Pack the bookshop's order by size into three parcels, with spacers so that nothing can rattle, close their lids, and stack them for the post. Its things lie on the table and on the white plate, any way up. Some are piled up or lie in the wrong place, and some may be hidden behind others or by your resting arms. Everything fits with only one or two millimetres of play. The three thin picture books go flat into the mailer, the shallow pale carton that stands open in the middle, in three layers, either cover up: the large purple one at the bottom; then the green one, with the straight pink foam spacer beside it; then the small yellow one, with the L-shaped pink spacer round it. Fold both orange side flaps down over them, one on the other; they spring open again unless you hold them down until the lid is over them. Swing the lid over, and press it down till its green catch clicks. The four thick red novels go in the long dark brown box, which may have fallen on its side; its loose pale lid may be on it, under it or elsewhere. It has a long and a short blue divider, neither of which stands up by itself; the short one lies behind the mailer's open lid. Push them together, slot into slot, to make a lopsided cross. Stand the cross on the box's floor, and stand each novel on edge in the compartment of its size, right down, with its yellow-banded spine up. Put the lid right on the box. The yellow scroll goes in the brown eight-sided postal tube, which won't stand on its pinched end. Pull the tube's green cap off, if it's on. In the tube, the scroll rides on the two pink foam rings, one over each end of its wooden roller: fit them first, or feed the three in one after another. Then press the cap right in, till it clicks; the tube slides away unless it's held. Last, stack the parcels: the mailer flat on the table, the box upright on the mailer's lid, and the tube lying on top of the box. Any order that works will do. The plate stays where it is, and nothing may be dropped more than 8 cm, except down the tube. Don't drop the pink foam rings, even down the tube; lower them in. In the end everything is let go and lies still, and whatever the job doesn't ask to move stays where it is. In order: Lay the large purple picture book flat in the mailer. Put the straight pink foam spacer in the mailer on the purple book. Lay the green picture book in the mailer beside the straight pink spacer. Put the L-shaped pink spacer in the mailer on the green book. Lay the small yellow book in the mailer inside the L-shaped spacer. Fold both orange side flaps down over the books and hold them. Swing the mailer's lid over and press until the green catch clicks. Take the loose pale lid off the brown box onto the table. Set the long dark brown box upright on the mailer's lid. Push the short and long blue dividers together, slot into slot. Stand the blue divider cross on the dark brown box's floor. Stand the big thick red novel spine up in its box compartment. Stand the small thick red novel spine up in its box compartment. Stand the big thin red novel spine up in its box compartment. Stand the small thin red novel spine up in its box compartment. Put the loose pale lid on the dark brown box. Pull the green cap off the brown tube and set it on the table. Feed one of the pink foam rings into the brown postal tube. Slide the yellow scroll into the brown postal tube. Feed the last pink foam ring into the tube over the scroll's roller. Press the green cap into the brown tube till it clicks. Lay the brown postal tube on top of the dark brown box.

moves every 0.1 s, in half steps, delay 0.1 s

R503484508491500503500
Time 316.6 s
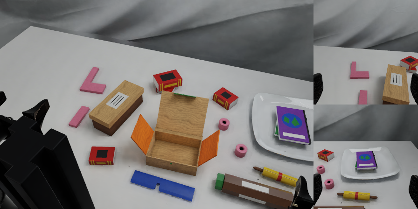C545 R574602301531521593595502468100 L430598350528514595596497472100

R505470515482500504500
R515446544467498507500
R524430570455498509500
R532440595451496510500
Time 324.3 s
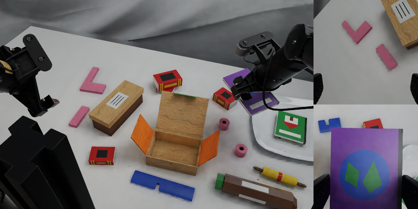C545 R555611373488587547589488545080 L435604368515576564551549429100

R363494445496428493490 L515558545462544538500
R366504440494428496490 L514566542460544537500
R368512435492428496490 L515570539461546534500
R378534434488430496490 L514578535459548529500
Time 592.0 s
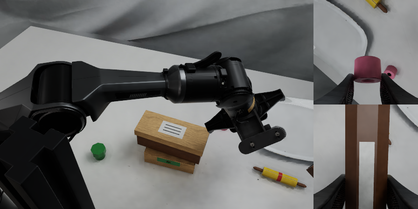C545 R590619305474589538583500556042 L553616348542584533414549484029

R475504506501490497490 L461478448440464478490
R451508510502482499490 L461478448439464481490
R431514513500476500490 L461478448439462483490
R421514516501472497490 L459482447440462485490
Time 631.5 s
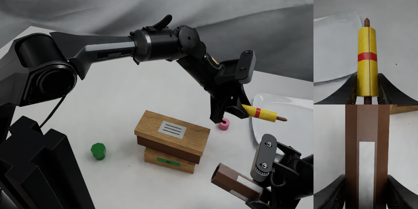C545 R549626312459589520544500590042 L549611355570570485464516408022

R501498508 L368500479496498520490
R501500504 L370508472494500521490
L373516461493502522490
L374520454492502520490
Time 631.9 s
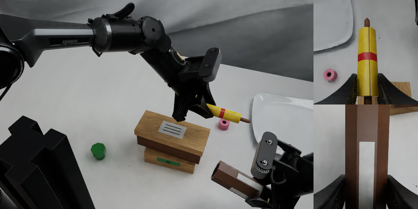C545 R549626313458589520544500590042 L528609352563576485464512407022

L383528443492504520490
L393534433490508520490
L436538431491514518490
L476538430491518516490
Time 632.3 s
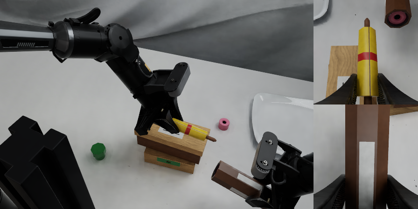C545 R549626313458589520544500590042 L510613342555582482461505408022

L501530447493516511490
L507522458492514509490
L502520476494508506490
L500516487494504506490
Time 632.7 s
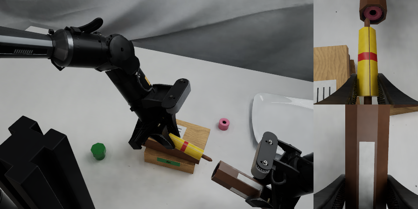C545 R549626313458589520544500590042 L510616335550583477454503411022

L497512492496502506490
L497512492495502504490
L498510494495502504490
L498510494495502504490
L498508494495502504490
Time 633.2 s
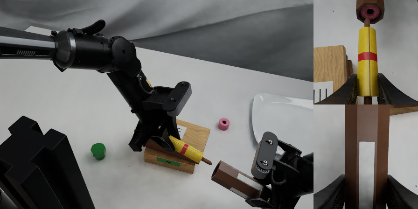C545 R549626313458589520544500590042 L510617334549584476453502412022

L501504496
hold
hold
hold
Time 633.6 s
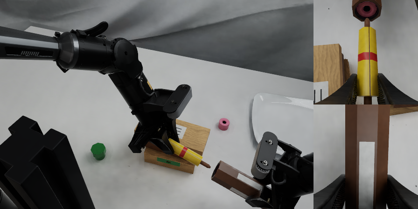C545 R549626313458589520544500590042 L509618334547584474453499412022

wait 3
L506500498
L513502495499498498490
L516504492
L518504492
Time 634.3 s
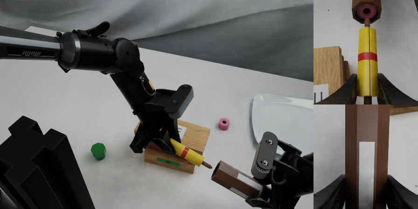C545 R549626313458589520544500590042 L510618333547584473452499412022

L521504493
L522504497503494497490
L521502499503494497490
L519502500501494497490
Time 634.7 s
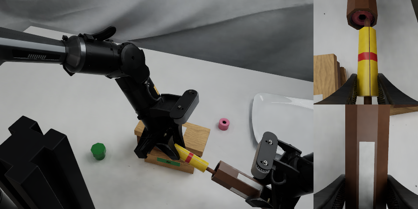C545 R549626313458589520544500590042 L513619331547584472451499413022

L519502500
L519502500
L516500503
L512500504
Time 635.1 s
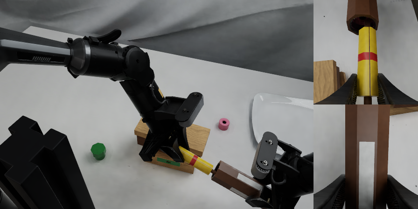C545 R549626313458589520544500590042 L515619329547584472452498413022

L508500506
L506500506
L506498506
L504498507
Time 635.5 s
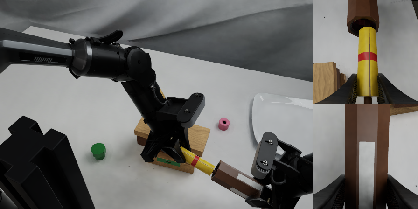C545 R549626313458589520544500590042 L515619329547584472452498412022

L504500505
L503500503
hold
hold
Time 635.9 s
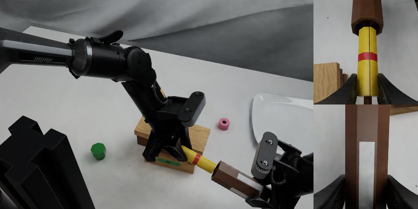C545 R549626313458589520544500590042 L516619330549583474453499412022

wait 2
L498502501
hold
L502502499
L503502497
L505502496
L507502496
L508502497
L508502499
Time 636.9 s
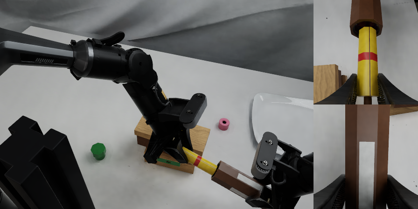C545 R549626313458589520544500590042 L517620329548583474453499412022

L506500500
L504498501
hold
hold
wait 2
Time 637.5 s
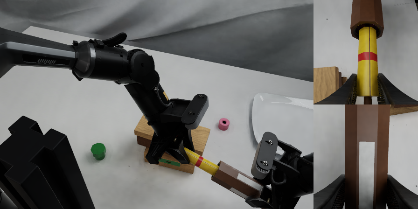C545 R549626313458589520544500590042 L517620329548583474453499411022

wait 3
L505502496
L509504495
L513504494
L513504494
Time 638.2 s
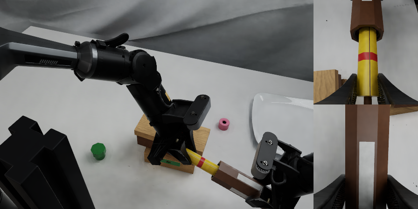C545 R549626313458589520544500590042 L519620329548583473453499412022

L513502494
L513502494
L514504493
L516504492
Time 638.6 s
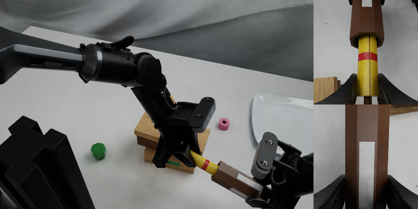C545 R549626313458589520544500590042 L521621327549583473454499411022

L520506491
L522506490
L514504493
L513504495
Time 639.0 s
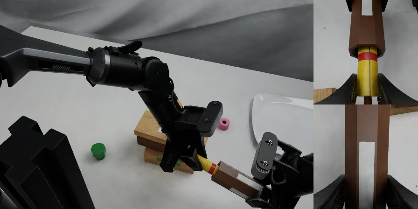C545 R549626313458589520544500590042 L524621326549583473454499411022

L513504495
L515504495
L515504495
L514504493
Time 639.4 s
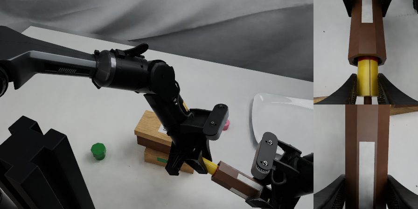C545 R549626313458589520544500590042 L527622324548583473454498411022

L514504493
L511502496
L506502498
hold
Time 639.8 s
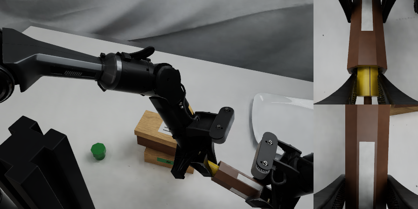C545 R549626313458589520544500590042 L529623323548583473454498411022

hold
hold
L501500502502500499515
L501500502502500499515
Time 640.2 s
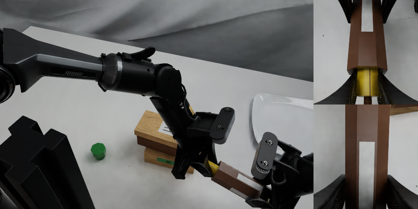C545 R549626313458589520544500590042 L529623323549583474454499411023

L501500502502500499511
hold
hold
hold
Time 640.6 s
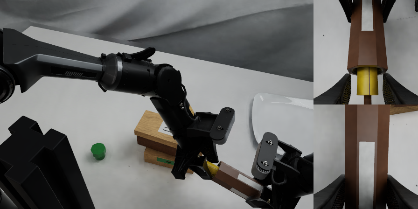C545 R549626313458589520544500590042 L529623323549583474454499411036

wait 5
L491492505
L481484513
L467462522500498500500
L454446526498498501500
L474438534485478501500
L495438535473458501500
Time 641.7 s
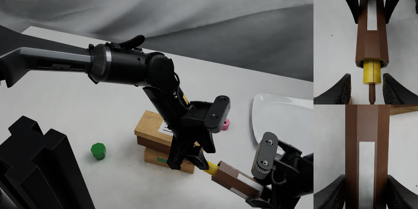C545 R549626313458589520544500590042 L527616327551582476456501410036

L515452537463444504505
L522464539460440505505
L522478539455440509506
L522492539453440512500
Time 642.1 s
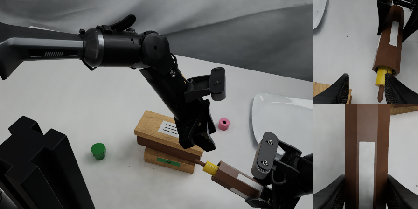C545 R549626313458589520544500590042 L529609333558579479483486402041

L519502538451442512500
L519504538449442513500
L517504538449444513505
L518504540449444513505
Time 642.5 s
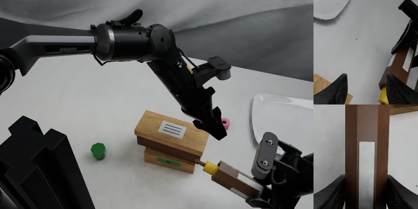C545 R549626313458589520544500590042 L533609339560577479517462409045

L516506541449444513505
L516508541449444513500
L514510540449444513505
L514510540449446511500
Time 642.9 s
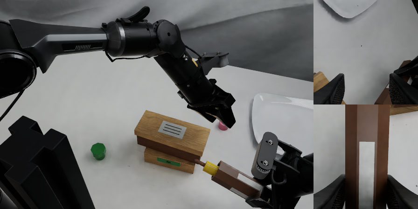C545 R549626313458589520544500590042 L537610346562576480546444431051

L512510540449446511500
L512512542449446511500
L510514543449446511505
L510514543447446512505
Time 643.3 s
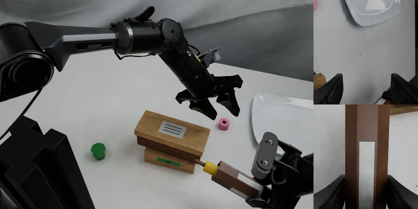C545 R549626313458589520544500590042 L540612353564574480566434466055

L508516542447448512500
L508516542447448512500
L506518542447448512500
L504520543446448510500
